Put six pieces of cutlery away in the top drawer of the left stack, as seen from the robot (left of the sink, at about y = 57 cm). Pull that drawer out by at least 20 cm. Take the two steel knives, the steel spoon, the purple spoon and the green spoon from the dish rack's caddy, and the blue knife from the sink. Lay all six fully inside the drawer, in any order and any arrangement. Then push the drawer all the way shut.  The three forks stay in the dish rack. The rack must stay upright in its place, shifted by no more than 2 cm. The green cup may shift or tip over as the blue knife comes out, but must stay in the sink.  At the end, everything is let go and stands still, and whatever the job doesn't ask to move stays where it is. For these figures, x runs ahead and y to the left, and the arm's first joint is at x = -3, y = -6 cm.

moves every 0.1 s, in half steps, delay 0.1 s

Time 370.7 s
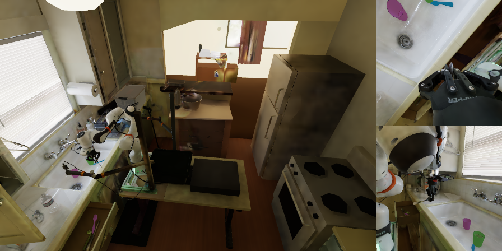C535 R283828559506600505582493556009e348746653

R553576319467484511492
R554576321469482510492
R553574319471486509492
R551576320471488509492e366520429
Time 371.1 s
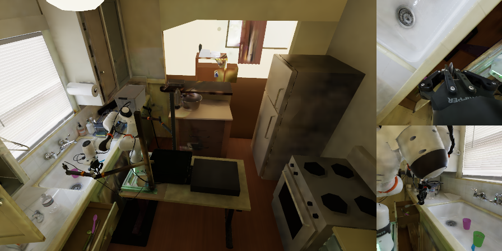C535 R292840539502600494579502561009e336749650

R544576320472500508492e359516407
R540578317471512504492
R530576318469530501492
R517572321467542497492
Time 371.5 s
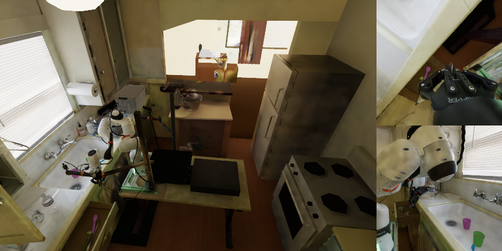C535 R303855512499598481583511555009e315753637

R503564333468550495492
R499558342468554492492
R500556348469556489492
R507556349468558488492
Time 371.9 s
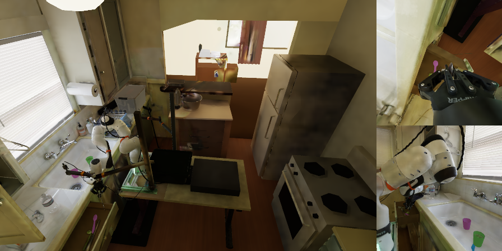C535 R304864495494596471594515531009e301757622

R521572353476556477492
R537590358485554467492
R547610380499542460492
R551626400510532456492
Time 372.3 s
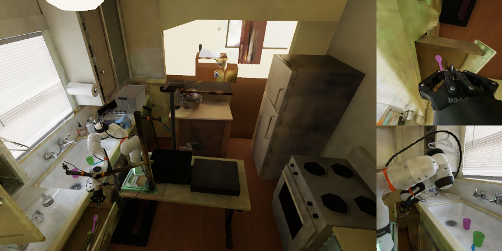C535 R307876478494594466600506497009e291770606

R543620427510518463492
R534608445506510474492
R525584462502504483492e489566445
R521566471501500488492e493542454
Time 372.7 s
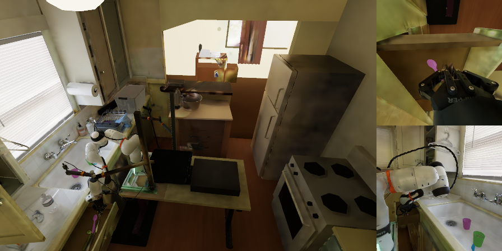C535 R310890472502596471599494488009e287782597

R519540472498496492492
R519522472495496496492
R519510472495494496492
R523508474495494496492
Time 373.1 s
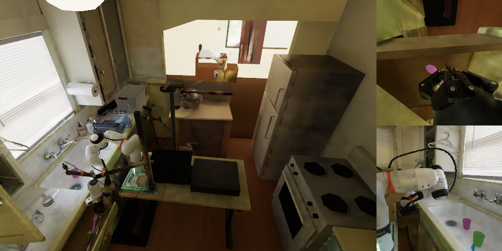C535 R309896471504596472599492486009e287785594

R521508475495494496539
R523508474495494496539
R523508476495494496537
R523508476495494496528
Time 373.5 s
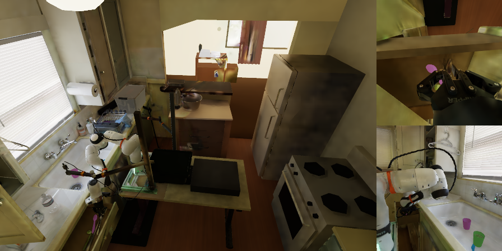C535 R309896471504596472599492486029e287785594

R522508477495494496518
R522508477496494497509
R522508477496494497500
R522508477496494497500
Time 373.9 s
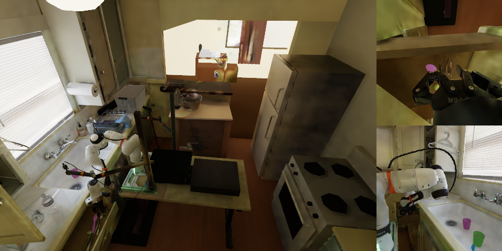C535 R309896471504596472599491486048e286785594

R522508477496494497500
R522508477496494497500
R519508481496496497500
R513508486
R505506493
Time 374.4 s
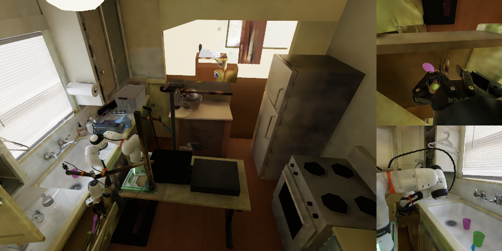C535 R312896468506595471599491488048e286785592

R501504497
hold
hold
hold
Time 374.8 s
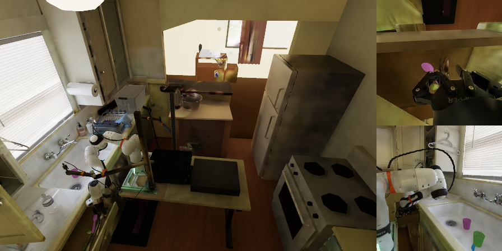C535 R312897468506595470599490488048e286786591

hold
hold
hold
hold
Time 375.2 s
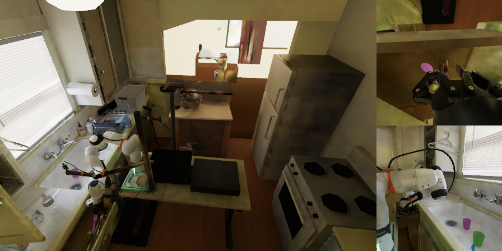C535 R312897468506595470599490488048e286786592

hold
R498468501
R496440502
R484398513485510510500
R474368532475518518500
R467352574477522521500
R467348611484522520500
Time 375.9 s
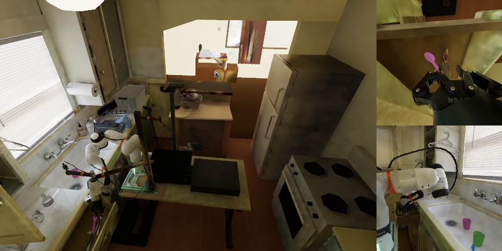C535 R308881466499591458598493482048e289781601

R477358647505514513500
R490372667524506507500
R502386681540500499500
R505398688551494498500
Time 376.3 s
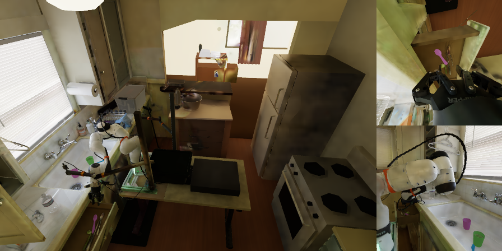C535 R303859483496590457597492476048e299766622

R497418697553498497500
R490432701552504495500
R476454704547516491500
R466466702541524487500
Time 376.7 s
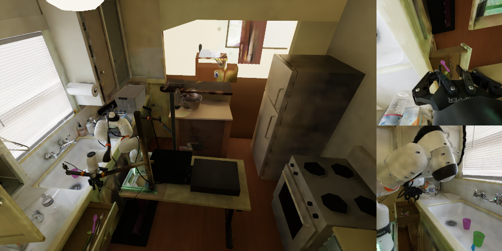C535 R299845509498597477595495470048e316752637

R455480695533534485500
R449486689528540485500
R448488682524544485500
R448488678523544483500
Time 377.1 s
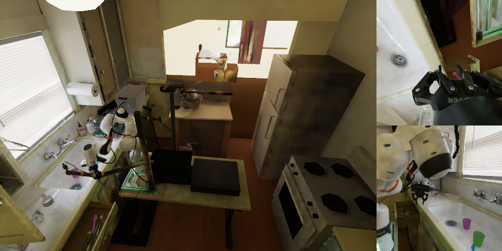C535 R288843536500600490586495450048e334748649

R443486673521544484500
R440484671519544485500
R439484669517542486495
R439488669516542487495
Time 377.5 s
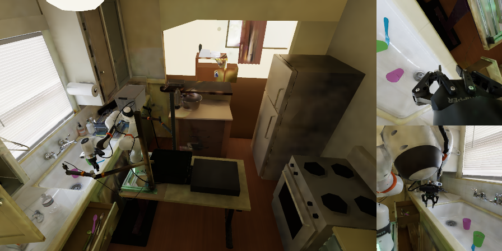C535 R278842559503600497573496432047e346749654

R441492670511540487500
R441498670509538488500
R441502673509536491500
R440506671508532494500
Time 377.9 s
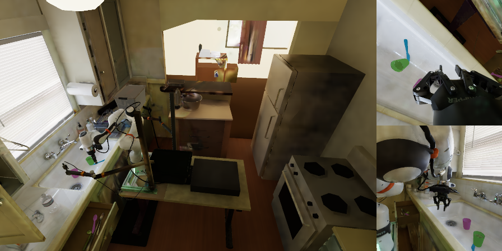C535 R266842587505600500553497415043e356749657

R439510674508528498500
R437514675505524502500
R440534666503518505500
R441554657499512507500
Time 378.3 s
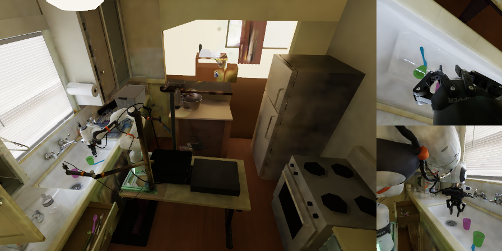C535 R255844613503600501538500408043e360752659

R449586625497502506500
R455612599496494505500
R463630567496486502500
R466642546497480499500
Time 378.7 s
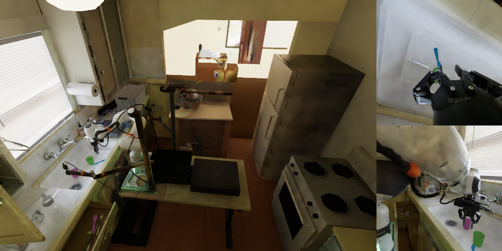C535 R249859633499600501537501407043e360759662

R465642532499478498500
R465638528499478498500
R469612523499480498500
R475588520499484498500
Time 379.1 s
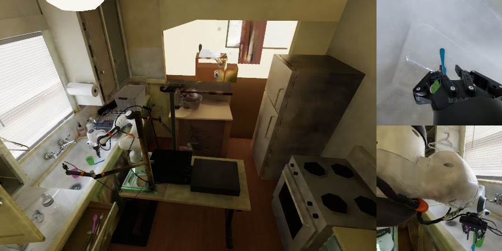C535 R246878637499600500544500410043e355768664

R482550512499488498500
R486522508500492500500
R490504503
R494498501
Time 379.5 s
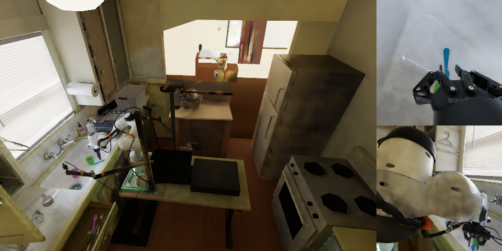C535 R244887639499600499547499412043e352775665

R496498500
hold
hold
hold
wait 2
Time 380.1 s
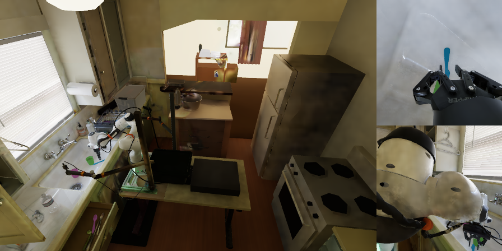C535 R244887639499600499548500412043e351775665

hold
hold
hold
R504500503
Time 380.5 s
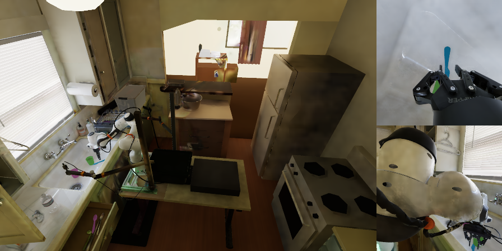C535 R243887639499600499549500413043e351775665

R505500504
R504500503
R508522502
R511546503
R511564503502502499500
R504574500
